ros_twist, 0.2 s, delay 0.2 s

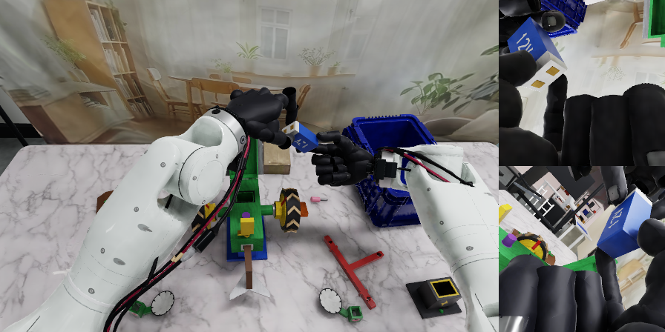R 533 -135 298, 10 72 69, -16 -67 72, 34, tips -19 -134 199, -8 -172 193, -30 -137 94, -13 -136 82, 2 -128 80. L 529 -90 338, 4 -76 -65, 98 -10 17, 23, tips -31 151 185, -20 170 179, -29 139 86, -18 136 76, 1 130 70. Camera 86 -10 715, 68 0 -73, -1 -100 0

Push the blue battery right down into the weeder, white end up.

right_twist: {linear: {x: 0.000, y: -0.003, z: -0.004}, angular: {x: 0.00, y: 0.01, z: 0.00}}
right_gripper: {position: 0.056}
right_thumb: {thumb_x: 0.000, thumb_y: 0.000, thumb_z: 0.000}
right_index: {index_x: 0.000, index_y: 0.000, index_z: 0.000}
right_middle: {middle_x: 0.000, middle_y: 0.000, middle_z: 0.000}
right_ring: {ring_x: 0.000, ring_y: 0.000, ring_z: 0.000}
right_little: {little_x: 0.000, little_y: 0.000, little_z: 0.000}
left_twist: {linear: {x: 0.000, y: 0.000, z: 0.000}, angular: {x: 0.00, y: 0.00, z: 0.00}}
left_gripper: {position: 0.012}
left_thumb: {thumb_x: 0.000, thumb_y: 0.000, thumb_z: 0.000}
left_index: {index_x: 0.000, index_y: 0.000, index_z: 0.000}
left_middle: {middle_x: 0.000, middle_y: 0.000, middle_z: 0.000}
left_ring: {ring_x: 0.000, ring_y: 0.000, ring_z: 0.000}
left_little: {little_x: 0.000, little_y: 0.000, little_z: 0.000}
